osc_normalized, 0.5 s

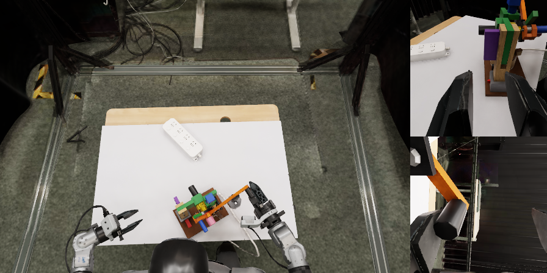R 262 -187 277, 88 46 -11, 10 5 99, 80. L 193 184 218, 47 -85 -25, -88 -48 0, 29. Camera 65 -42 1196, 38 0 -92, -3 -100 -1

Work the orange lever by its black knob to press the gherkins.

[-0.048, 0.074, 0.104, 0.000, 0.000, 0.000, -1.00, 0.000, 0.000, 0.000, 0.000, 0.000, 0.000, 0.29]
